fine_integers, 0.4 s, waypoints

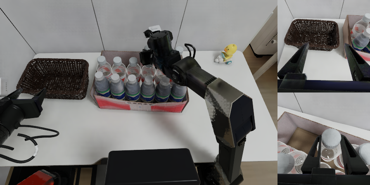R 461 -63 217, 84 27 -48, 30 -95 -1, 32. L 231 294 297, 91 -2 -42, -2 -100 1, 65. Camera -16 -10 708, 49 -1 -87, -3 -100 0
46146,-6302,21662,-25416,-3872,-15089,3198,23101,29393,29744,26390,-166,16808,6542

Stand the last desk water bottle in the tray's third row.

45911,-6244,21787,-25421,-3874,-15084,4340,23108,29398,29742,26370,-152,16816,6644
